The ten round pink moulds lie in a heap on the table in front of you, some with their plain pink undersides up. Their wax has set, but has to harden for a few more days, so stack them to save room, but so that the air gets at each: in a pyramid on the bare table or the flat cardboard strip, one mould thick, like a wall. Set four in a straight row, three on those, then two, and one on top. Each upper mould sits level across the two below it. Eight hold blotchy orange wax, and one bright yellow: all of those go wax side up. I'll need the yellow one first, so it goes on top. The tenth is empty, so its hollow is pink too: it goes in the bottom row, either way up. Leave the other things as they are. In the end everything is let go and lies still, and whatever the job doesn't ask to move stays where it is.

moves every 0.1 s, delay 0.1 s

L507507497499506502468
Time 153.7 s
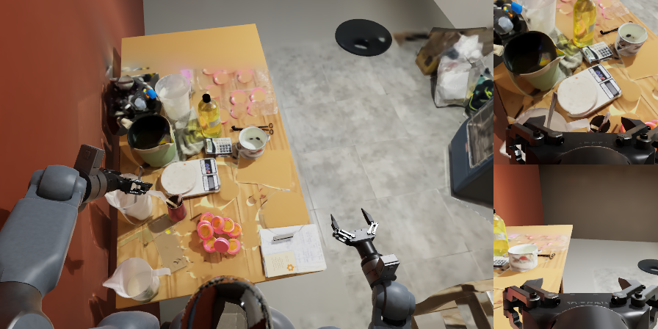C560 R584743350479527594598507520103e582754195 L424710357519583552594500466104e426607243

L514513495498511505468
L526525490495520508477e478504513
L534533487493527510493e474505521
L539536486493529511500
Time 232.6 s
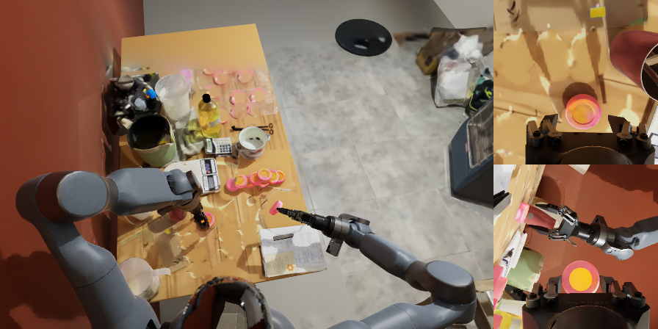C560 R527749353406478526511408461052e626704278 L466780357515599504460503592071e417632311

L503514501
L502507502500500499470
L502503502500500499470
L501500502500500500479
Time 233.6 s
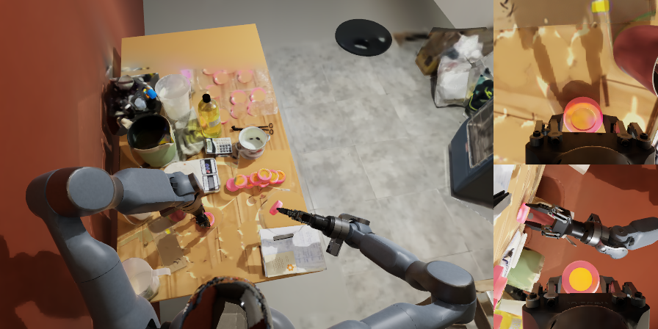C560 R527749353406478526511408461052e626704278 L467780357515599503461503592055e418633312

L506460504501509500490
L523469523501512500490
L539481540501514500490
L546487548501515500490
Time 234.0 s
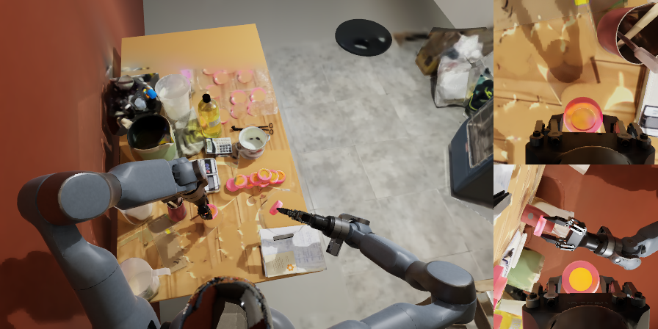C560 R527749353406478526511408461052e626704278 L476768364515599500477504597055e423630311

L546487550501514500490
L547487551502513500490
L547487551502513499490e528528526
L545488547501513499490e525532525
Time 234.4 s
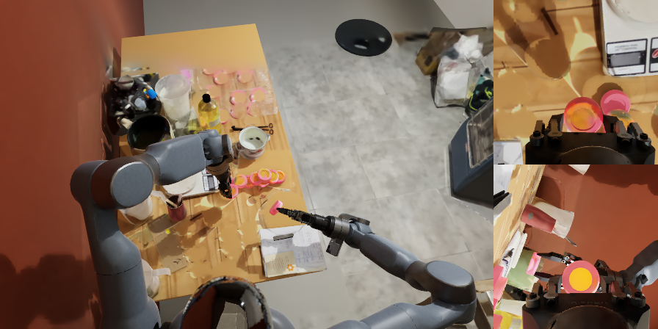C560 R527749353406478526511408461052e626704278 L495764382514599497499504600055e438638321

L543489545501512499490
L530503532502508499490
L516516521502503499490
L504522508e496524514
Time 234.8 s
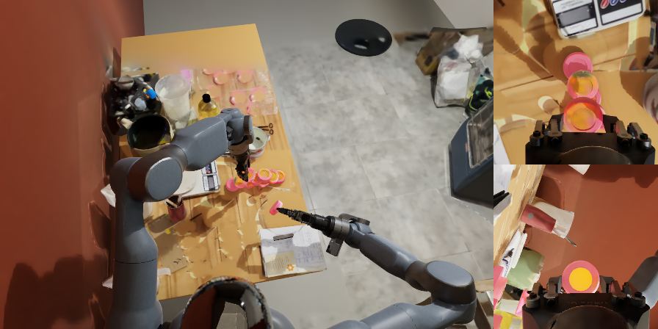C560 R527749353406478526511408461052e626704278 L507766395515599496511503599055e446649329

L502520503e489521512
L502515501
L502511500
L500505501
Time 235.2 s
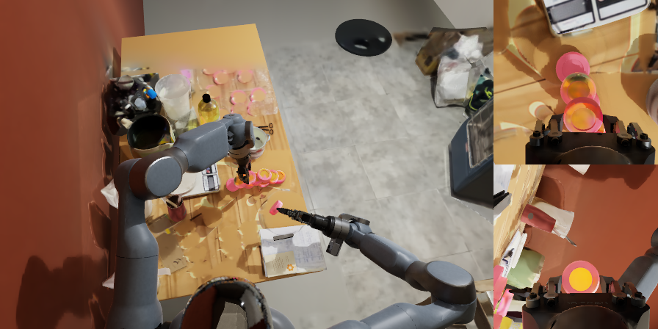C560 R527749353406478526511408461052e626704278 L507773395515599495512503599055e445656332

Le493505503
Le493504502
hold
hold
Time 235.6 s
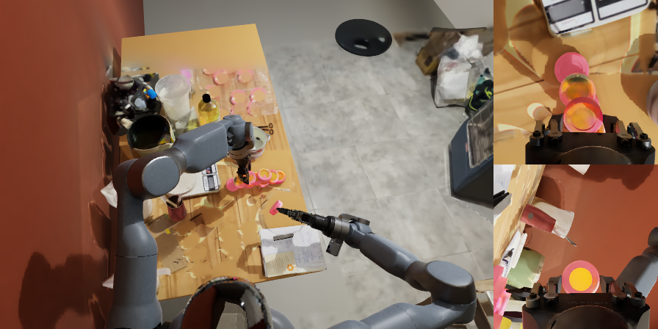C560 R527749353406478526511408461052e626704278 L507774395515599496512502599055e443657333

hold
R499501505494502498490 L500499500500500500516
R497502509489504496490 L500499500500500500516
R496500514482507493490 L498489500500500500513
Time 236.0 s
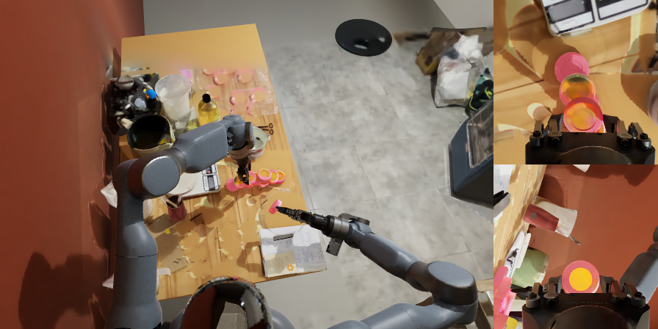C560 R526750356406483530507405469052e627702275 L507774395515599496512503599065e442657333

R493501519476509491490 L497479501e486497499
R491497519474510490490 L494470499e481491496
R489498519472510489490 L494468494
R488496519472510489490 L487474477501504502500
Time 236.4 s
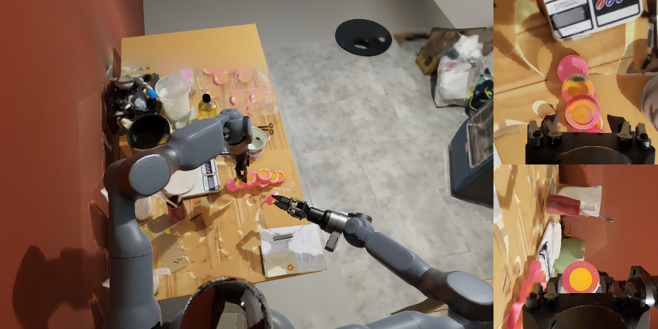C560 R524753366413516546488401511052e630695270 L505763395515599496511503599070e437652330

R488494520473510489490e500490501 L480481462502507505500
R489495521473510489490e497492513 L476487448501509506500
R488496522473510489490 L474488443500510506500
R489497523473510489490 L472489441500509506500
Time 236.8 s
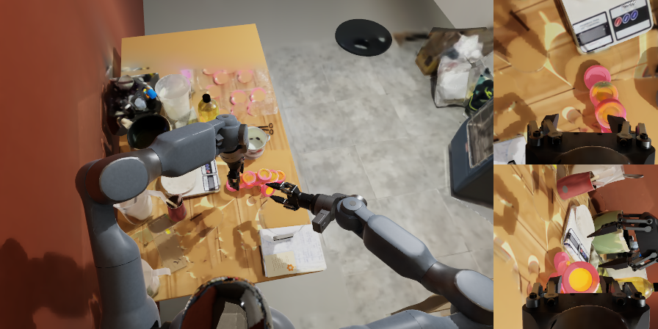C560 R519754375427551545477419554052e628689275 L496756377507600497522501598070e429640321

R492497525473511488490 L473488442501509506500
R494497528473512487490 L474489445501509506500
R494496529473511488490 L476490449501509505500e490470466
R495497531473512488490e456487559 L482493462501506504500e495477472
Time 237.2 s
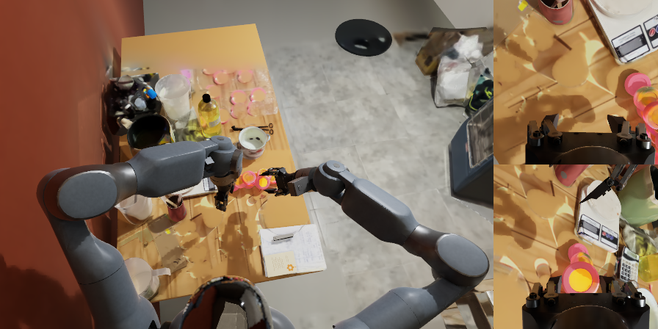C560 R514756383445579526475455586052e615681296 L487751355500600498533502594070e422630310

R497498533473513488490e447491558 L486495473501504503500
R495500529474513490490 L493499486
R499502528475513489490 L498500495
R503512522484509493490
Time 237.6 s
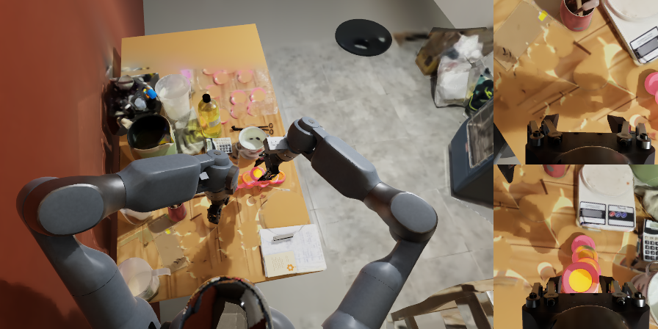C560 R511757391464593498485497599052e595678316 L484749349497600499536502593070e421625304

R503520519494505497490
R506526508497503498490
R502523502
R503518501
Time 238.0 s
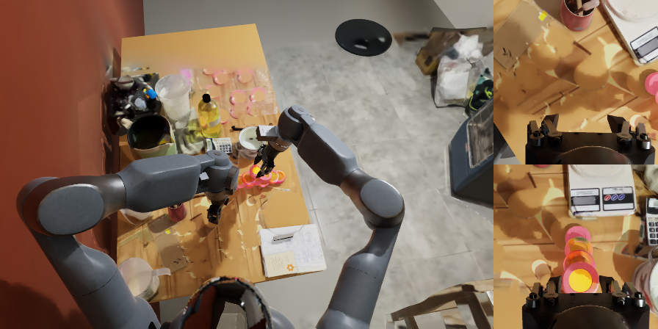C560 R511765396466594494489502599052e584680323 L484750348497600499537502593070e421625304

R503515500
R503508501
R502504501
R502501501
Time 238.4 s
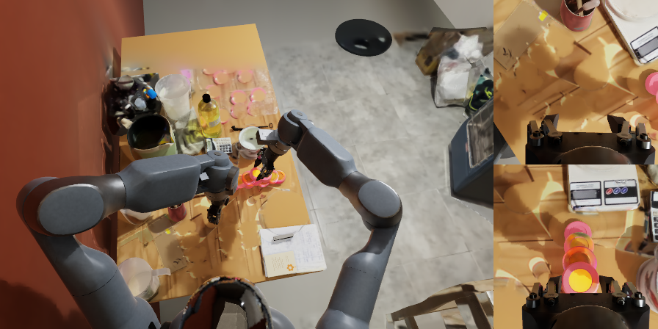C560 R511768396466594494490502599052e584682323 L484750348497600499537502593070e421625304

R502501500
R502501500
R502501500
R502501500
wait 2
R501500500500500500516
R501500500500500500516
R504491500500500500512
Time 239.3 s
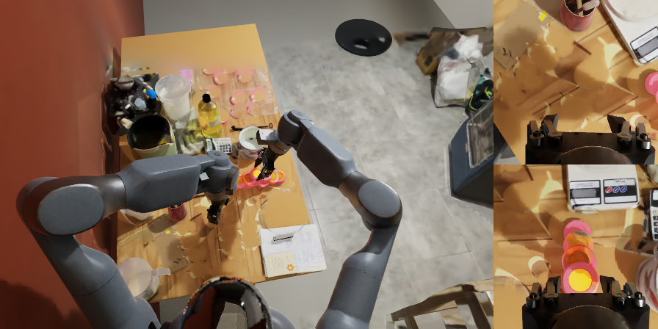C560 R512768396466594494490502599063e584681323 L484750348497600499537502593070e421625304

R507481501
R509468503
R508462503
R507453504
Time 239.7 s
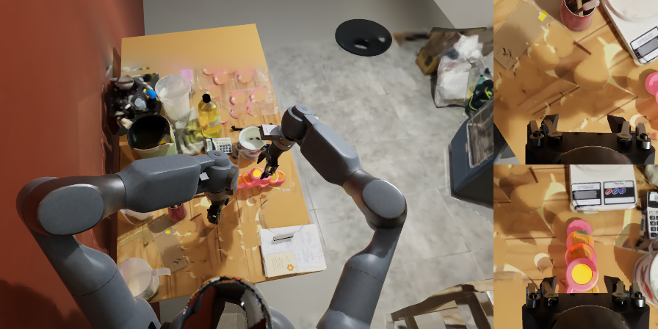C560 R516758396467594494489503599066e585677321 L484750348497600499537502593070e421625304

R505448503
R503457504
R502470503e496479496
R500486501e496486498
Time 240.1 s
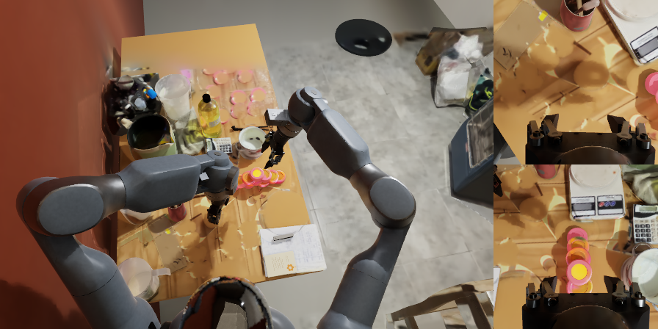C560 R517742397466594494490503599066e586670320 L484750348497600499537502593070e421625304

R501495502
hold
hold
hold
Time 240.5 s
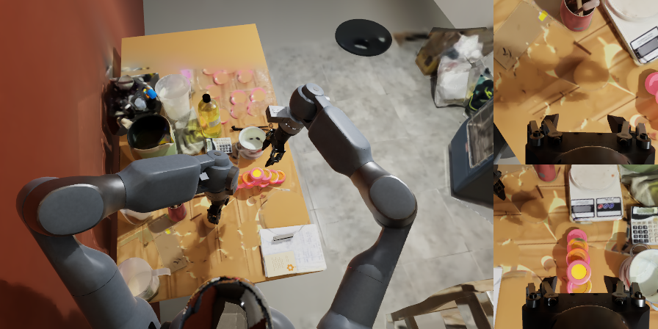C560 R518741397467594494490502599066e585667319 L484750348497600499537502593070e421625304

hold
hold
hold
hold
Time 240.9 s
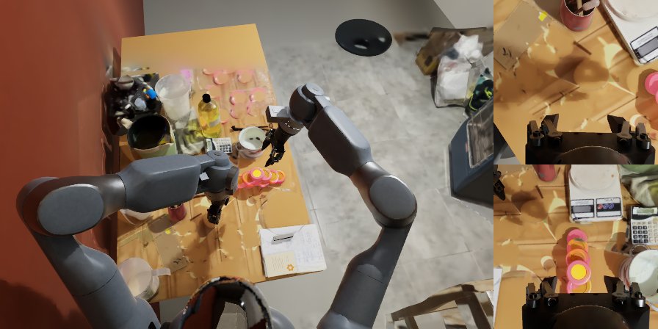C560 R518741397467594494490502599066e585667319 L484750348497600499537502593070e421625304

hold
hold
hold
hold
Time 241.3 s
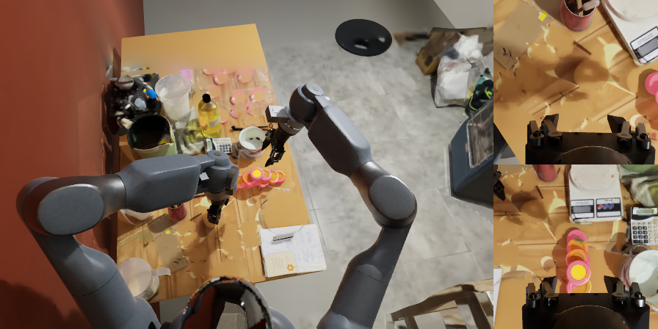C560 R518741397466594494490502599066e585667319 L484750348497600499537502593070e421625304

hold
hold
hold
hold
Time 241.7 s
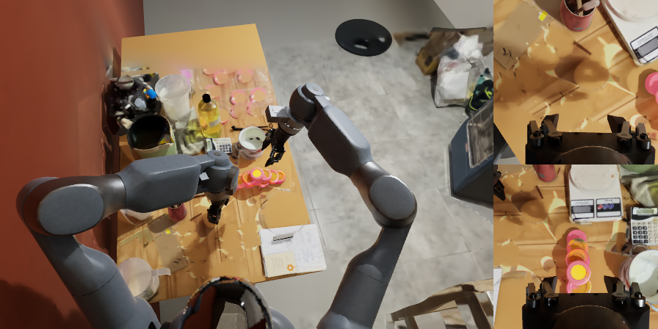C560 R518741397466594494490502599066e585667319 L484750348497600499537502593070e421625304

done
